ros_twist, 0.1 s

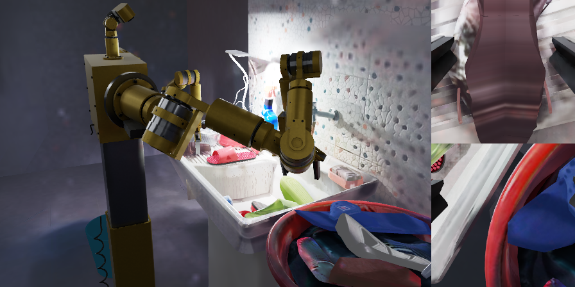R 436 -460 357, 25 4 -97, 58 -81 11, 91. L 363 330 178, 1 -1 -100, -26 -97 0, 76. Camera -240 -1392 881, 35 87 -34, 93 -38 0

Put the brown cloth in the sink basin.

right_twist: {linear: {x: 0.000, y: 0.000, z: 0.000}, angular: {x: 0.00, y: 0.00, z: 0.00}}
right_gripper: {position: 0.091}
left_twist: {linear: {x: 0.001, y: 0.004, z: 0.024}, angular: {x: 0.05, y: -0.02, z: 0.02}}
left_gripper: {position: 0.055}
